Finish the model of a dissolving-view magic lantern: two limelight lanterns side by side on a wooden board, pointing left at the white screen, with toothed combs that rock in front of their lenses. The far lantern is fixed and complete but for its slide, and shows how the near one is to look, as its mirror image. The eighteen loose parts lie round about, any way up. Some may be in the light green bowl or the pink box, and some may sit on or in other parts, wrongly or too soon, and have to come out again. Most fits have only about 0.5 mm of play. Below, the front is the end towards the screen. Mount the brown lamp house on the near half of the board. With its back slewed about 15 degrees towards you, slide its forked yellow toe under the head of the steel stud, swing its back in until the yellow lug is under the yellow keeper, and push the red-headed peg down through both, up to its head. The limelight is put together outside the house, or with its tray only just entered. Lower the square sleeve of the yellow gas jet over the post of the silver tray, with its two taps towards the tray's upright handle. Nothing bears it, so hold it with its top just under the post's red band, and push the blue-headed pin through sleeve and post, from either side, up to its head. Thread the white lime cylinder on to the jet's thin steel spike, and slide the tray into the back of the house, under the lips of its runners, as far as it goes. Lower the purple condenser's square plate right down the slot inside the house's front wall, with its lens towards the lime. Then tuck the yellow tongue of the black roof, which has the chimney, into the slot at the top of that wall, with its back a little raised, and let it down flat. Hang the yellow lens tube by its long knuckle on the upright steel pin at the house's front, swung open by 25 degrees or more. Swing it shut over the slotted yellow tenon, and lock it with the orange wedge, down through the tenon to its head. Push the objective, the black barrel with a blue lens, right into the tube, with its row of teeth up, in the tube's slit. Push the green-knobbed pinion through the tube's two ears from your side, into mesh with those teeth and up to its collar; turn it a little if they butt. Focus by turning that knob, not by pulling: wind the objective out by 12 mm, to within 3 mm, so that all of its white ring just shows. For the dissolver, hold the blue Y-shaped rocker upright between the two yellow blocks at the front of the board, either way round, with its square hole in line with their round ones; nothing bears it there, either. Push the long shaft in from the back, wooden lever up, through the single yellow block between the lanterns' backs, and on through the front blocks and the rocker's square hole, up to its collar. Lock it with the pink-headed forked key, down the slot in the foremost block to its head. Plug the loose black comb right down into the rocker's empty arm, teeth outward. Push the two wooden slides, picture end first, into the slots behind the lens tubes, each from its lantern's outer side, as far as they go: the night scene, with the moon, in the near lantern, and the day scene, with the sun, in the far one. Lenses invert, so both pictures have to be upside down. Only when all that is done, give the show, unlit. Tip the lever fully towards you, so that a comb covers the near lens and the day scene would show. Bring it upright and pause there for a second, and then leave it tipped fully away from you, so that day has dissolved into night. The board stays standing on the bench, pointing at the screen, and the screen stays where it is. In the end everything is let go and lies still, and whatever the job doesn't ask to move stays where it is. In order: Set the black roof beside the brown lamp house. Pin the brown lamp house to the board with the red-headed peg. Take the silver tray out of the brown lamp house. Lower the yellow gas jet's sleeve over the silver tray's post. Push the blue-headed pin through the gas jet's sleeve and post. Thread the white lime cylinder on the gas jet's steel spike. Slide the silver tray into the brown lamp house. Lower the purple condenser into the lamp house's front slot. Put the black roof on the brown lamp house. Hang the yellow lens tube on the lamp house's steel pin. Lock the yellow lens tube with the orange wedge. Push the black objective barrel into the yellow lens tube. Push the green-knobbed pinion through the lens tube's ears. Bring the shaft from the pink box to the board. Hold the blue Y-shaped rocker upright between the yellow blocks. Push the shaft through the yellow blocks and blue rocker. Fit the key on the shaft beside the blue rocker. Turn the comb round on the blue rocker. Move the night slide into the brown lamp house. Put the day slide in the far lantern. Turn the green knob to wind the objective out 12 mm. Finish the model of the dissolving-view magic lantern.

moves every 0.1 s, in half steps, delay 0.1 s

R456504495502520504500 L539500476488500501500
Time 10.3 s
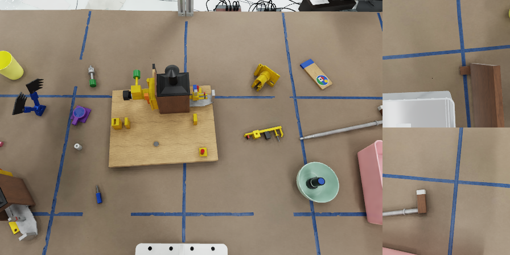C570 R696651316494599510599505508087 L282645327496600498599503490087

R409510487503538510500 L577502449474498500500
R367512482505556514500 L616502427464498500500
R336516478507568518500 L641502411456498501500
R322516477507574518500 L655500405452498501472
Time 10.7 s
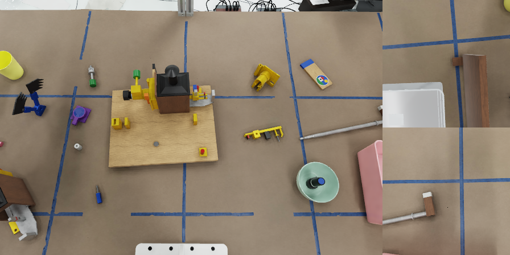C570 R690652315493599512600508499087 L288645323496600492600503490087

R316516475507578520500 L660500400450498501472
R312516473507578520500 L662500398450498501460
R312516473505580522500 L662498396448498501460
R310516473505580524481 L664498396448496501471
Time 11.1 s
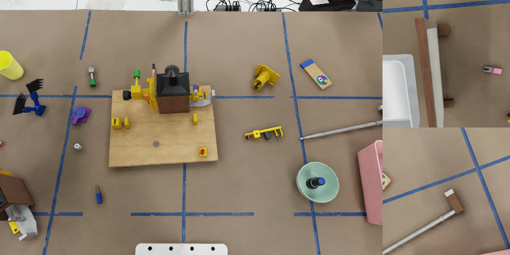C570 R666654312490598518592516465087 L308646310496595469600501491066

R310516473506580526481 L664498396448496501485
R310516473504578526460 L664498398448496503495
R310516473504578528460 L662498398450498503500
R310516473504578530460 L662498398450498503500
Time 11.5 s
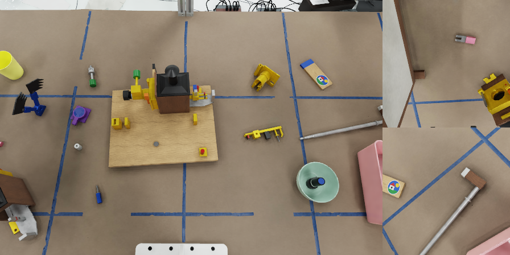C570 R646656309488597523576524440076 L325646299496587451600500493045

R310516473504578530461 L664498396448498503500
R310514473504576530472 L664498396448498501500
R310514471504576532482 L666498396448498501500
R308514474502576532491 L643498411456498501500
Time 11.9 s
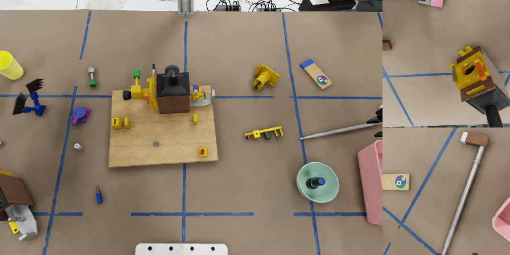C570 R621659306486594530546533418035 L347646285496573432600500494044

R308514474502576534500 L618500427464498502500
R308514474500574536500 L579500451476498501500
R308514472500574538500 L550500469484500501500
R308514472500574538500 L527500484492500500500
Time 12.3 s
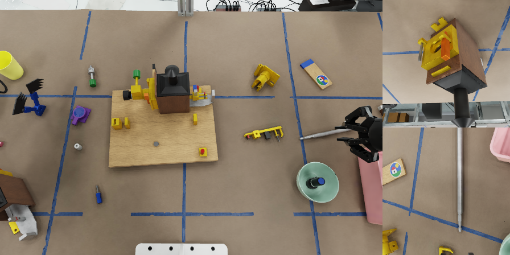C570 R601661303484592535517538409030 L361646276496562421600499495044

R310516471500574540500 L513500491
R310516471498574540500 L508500496
R310516473498572540500 L504500498
R310514471499572542500
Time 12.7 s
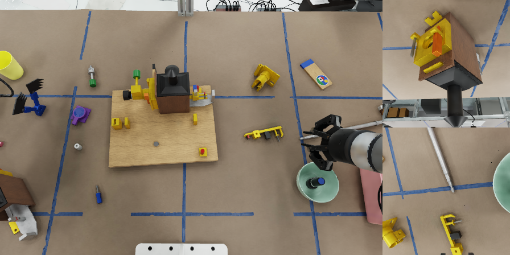C570 R575664300481589541478537410030 L364646274496559419600499495044

R310514471499570542500
R310514471497570544500
R312518473497570546500
R312518473495568546500
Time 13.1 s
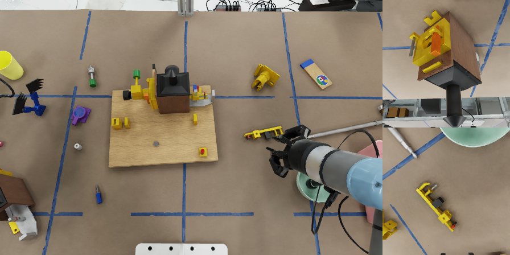C570 R552665297478586547447530421030 L365646274496559419600499495044

R312518473495568548500
R312518473495568548500
R312516473495568548500
R338514476496558540500
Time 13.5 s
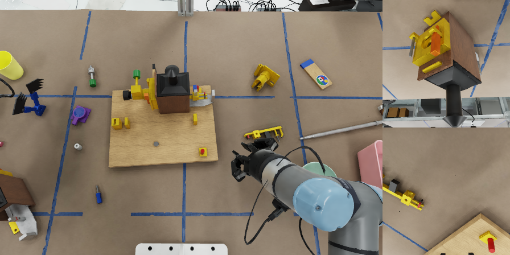C570 R533667294476583551424517437030 L365646274496559419600499495044

R365512480496548534500
R407508486497532522500
R443504491499520514500
R470502494498510508500
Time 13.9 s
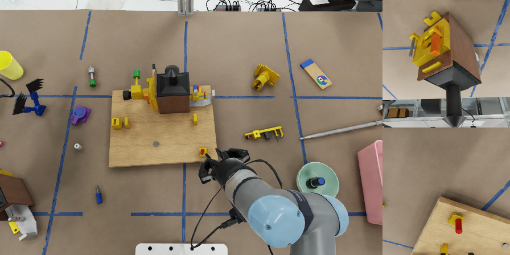C570 R513669292475579556410502457030 L365646274496559419600499494044

R484500497500506504500
R492500498
R496500498
hold
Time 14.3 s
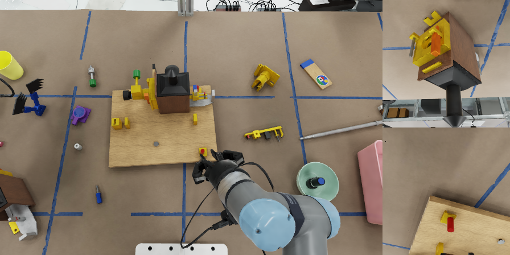C570 R510669291475579556408499461030 L365646274496559419600499495044

hold
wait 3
L503522490
L505544478
L508564465
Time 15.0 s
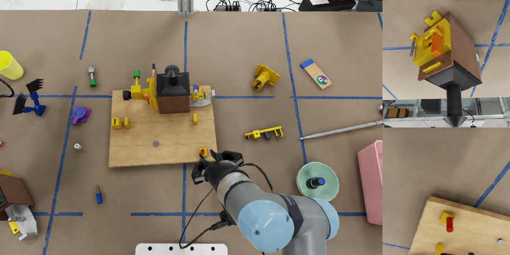C570 R510669291475579557408499461030 L365646274496559419600499495044

L509576455
L507568455
L507556457
L506544462
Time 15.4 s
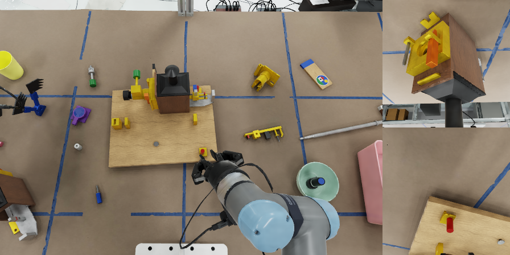C570 R510670291476579557408500461030 L365654270496559419600500495044

L504534464
L502530466
L502526466
L500520472
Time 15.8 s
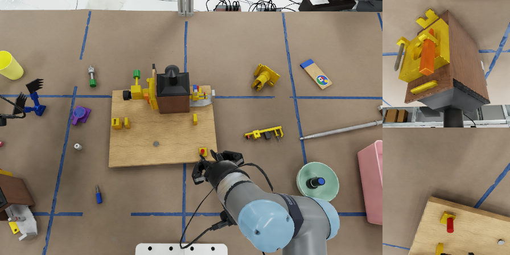C570 R510670291476579557408500461030 L365659265496559419600500495044

L501516478
L501512484
L503508486
L503506490
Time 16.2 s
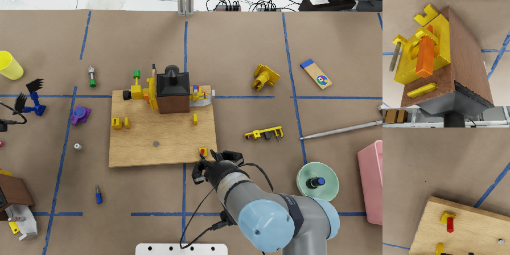C570 R510670291475579557408500461030 L365661262496559419600500495044

L504504494
L502502496500500500460
L502502498500500500460
L502500498500500500460
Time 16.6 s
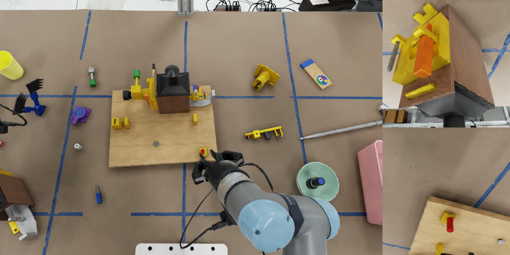C570 R510669291475579557408499461030 L365662262496559419600500495044

hold
L502500498500502500470
L500500500500500500473
L500500500500500500473
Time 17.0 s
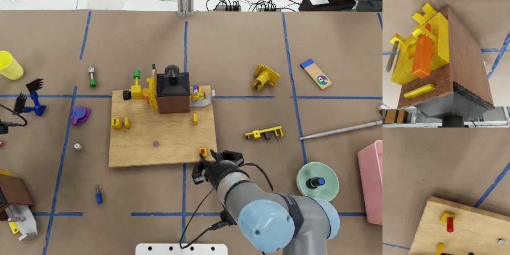C570 R510669291475579557408499461030 L365662261496559419600500495027

L500500500500500500473
hold
L498498500496500496490
L498494502492500492490
L496492502487500489490
L496488506483500485490
L500488502485500487490
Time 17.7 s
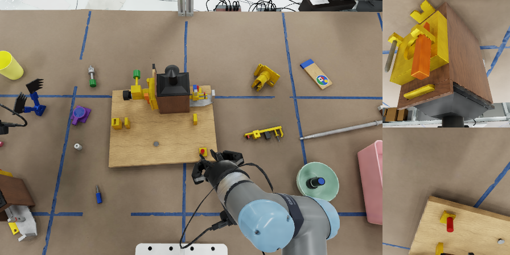C570 R510669291475579557408499461030 L365661261497557418600497494027

L504490498487500491490
L508492494492500494490
L509494489
L513494487
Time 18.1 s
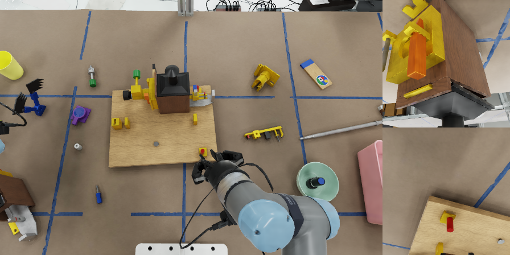C570 R510669291475579557408499461030 L365660261499552415600492494027

L515496483
L515486481
L515478481
L513466483502500502490
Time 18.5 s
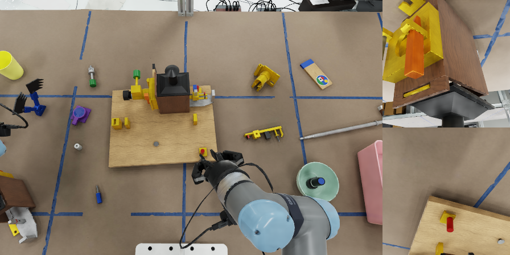C570 R510669291475579557408499461030 L367659259500551414599491494027

L513456483504500502490
L509462489
L506472494
L502482498
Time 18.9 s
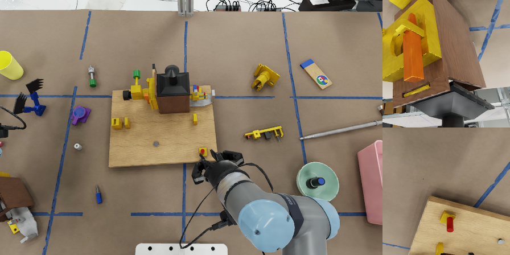C570 R510669291475579557408499461030 L369655257499552415599492494027

L500490498
L498494500
hold
hold
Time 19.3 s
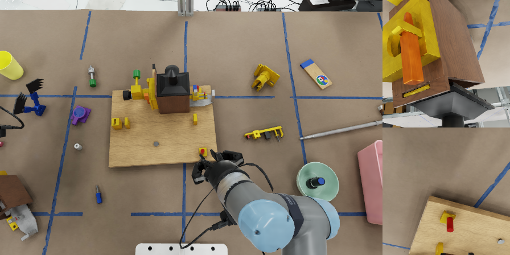C570 R510669291475579557408499461030 L369653257499553415600492494027

hold
hold
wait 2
L498506504
L494508508
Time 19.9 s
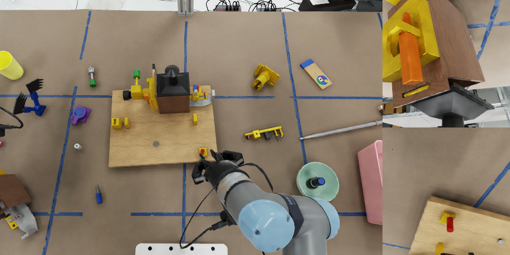C570 R510669291475579557408499461030 L369653257499553415600492494027

L493510514
L491512517
L491512519
L489514521
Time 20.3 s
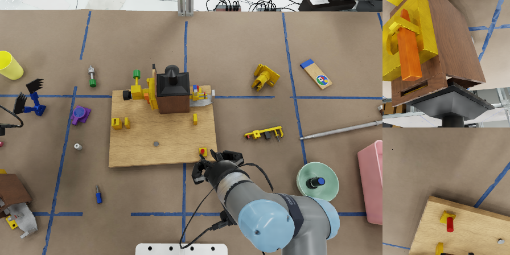C570 R510669291475579557408499461030 L368654258499553415600492494027

L489516521
L489518521
L489518521
L491518519
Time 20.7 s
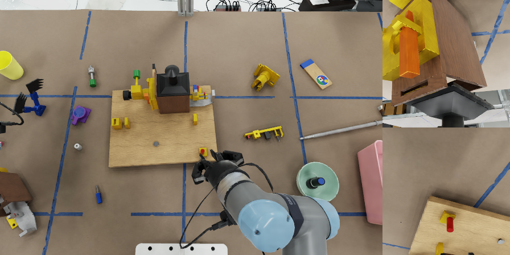C570 R510669291475579557408499461030 L366656260499553415600492494027

L491518519
L491518517
L493516514
L495514512
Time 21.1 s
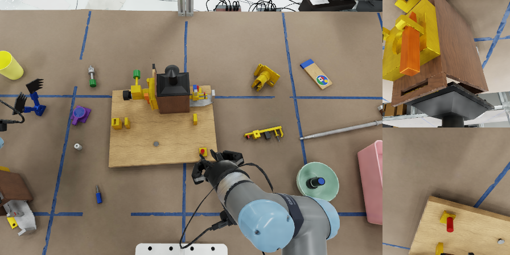C570 R510669291475579557408499461030 L365658262499553415600492494027

L495514512
L497512510
L496510508
L498506506
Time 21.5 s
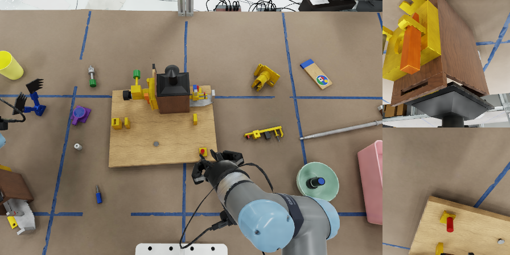C570 R510669291475579557408499461030 L364660264499553415600492494027

L500504504
hold
hold
hold
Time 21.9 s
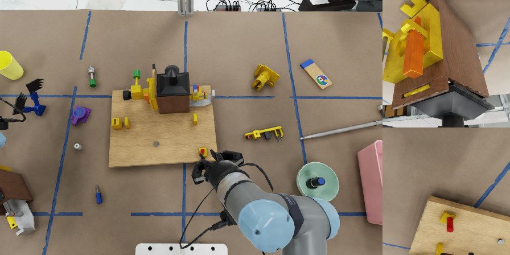C570 R510669291475579557408499461030 L364660264499553415600493494027

hold
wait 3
L500500502498500498490
L500500500
hold
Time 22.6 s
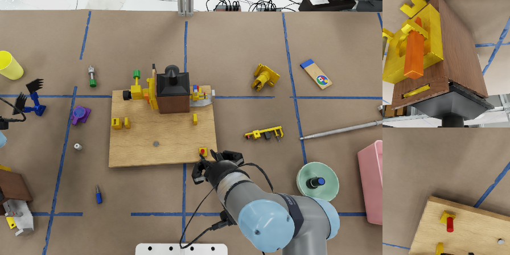C570 R510669291475579557408499461030 L364660264499552415600492494027

L502500498
L504500496
L504500496
L506500494
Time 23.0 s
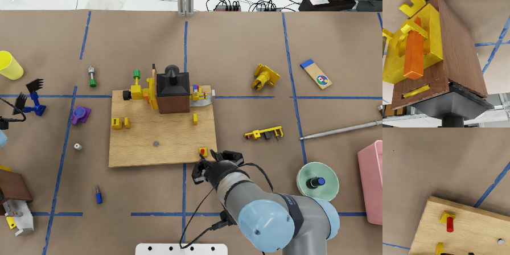C570 R510669291475579557408499461030 L364660264499552415600492494027

L506500492
L508500492
L506500492
L506500494
L506500492
L506500492
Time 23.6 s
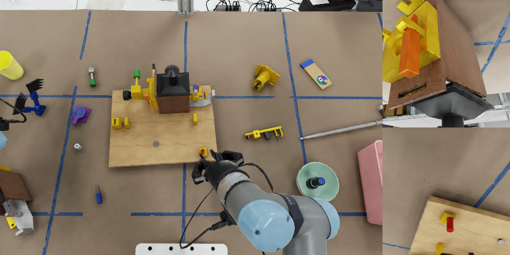C570 R510669291475579557408499461030 L364660264500552415600492495027

L506500492
L506500494
L504500496
L504500498
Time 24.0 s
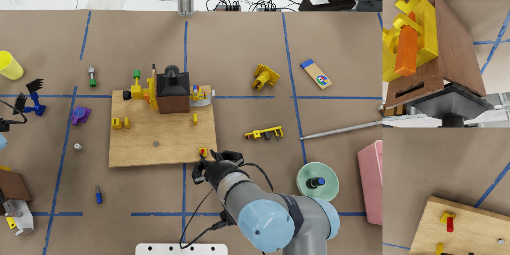C570 R510669291475579557408499461030 L365660263500552415600492495027

L504500498
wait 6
L498484500
L500466498
L502452500
L504442500500502500490
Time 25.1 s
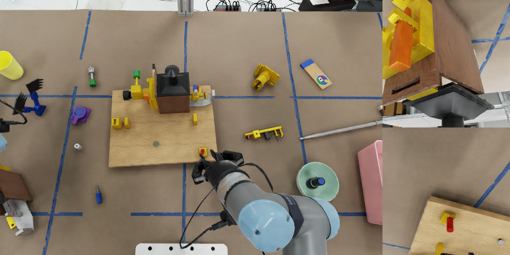C570 R510669291475579557408499461030 L365660262500552414600492495027

L545452507506526498490
L583462513514550497490
L621476521516574497490
L650488525514592499490
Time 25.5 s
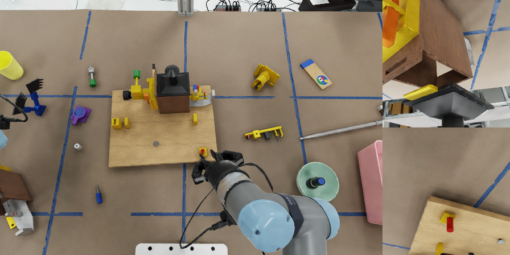C570 R510669291475579557408499461030 L370653263492553416599492486027

L648522525510590501490
L640554524504584502490
L613594519500568504490
L591626517498552504490
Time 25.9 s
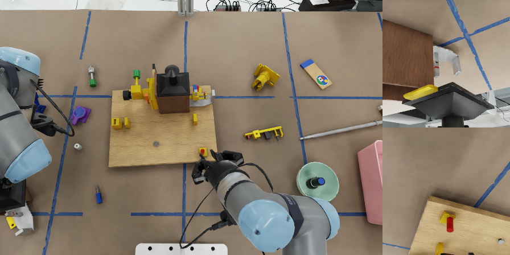C570 R510669291475579557408499461030 L387655266463556426587493451027

L573650512496542504490
L561666510494536504490
L547656507496528504490
L536642506496522502490
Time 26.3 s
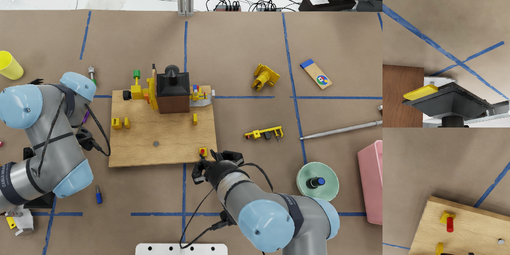C570 R510669291475579557408499461030 L396671267448555434576494435027

L524614503498514502490
L514592503498508500490
L508568502
L504554502
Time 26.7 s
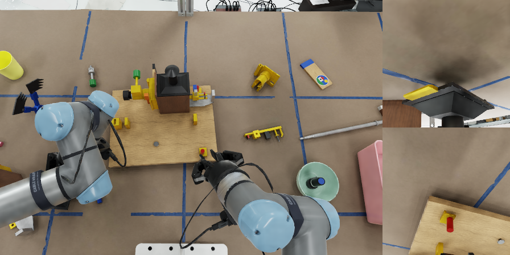C570 R510669291475579557408499461030 L400686268443553437571493430027

L502536502
L502522502
L502512500
L500506500
